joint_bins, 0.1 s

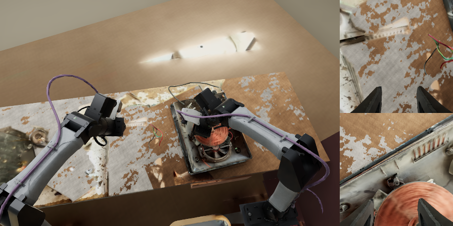R joints 31 107 86 -50 -10 -33, 348 -157 131, 18 32 -93, 91 -41 4, 44. L joints -34 106 97 -56 1 -21, 367 146 196, 35 -25 -90, -26 -95 17, 35. Camera 5 -1 951, 46 -7 -88, -14 -99 0

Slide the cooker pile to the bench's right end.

135 136 139 124 135 122 125 131 124 127 124 124 136 101
